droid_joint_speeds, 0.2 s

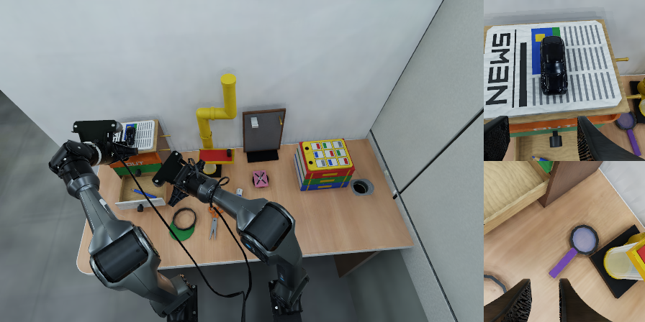R joints 43 101 -74 -16 41 2, 331 134 130, 45 22 -87, 75 -61 24, 23. L joints 33 91 -85 -28 59 45, 385 308 263, 65 -7 -76, -6 -100 4, 53. Camera -118 -34 916, 55 -2 -83, -7 -100 -2

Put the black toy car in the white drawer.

[0.00, 0.00, 0.00, 0.00, 0.00, 0.00, 0.77, -0.13, 0.10, -0.26, 0.15, 0.05, -0.25, 0.46]
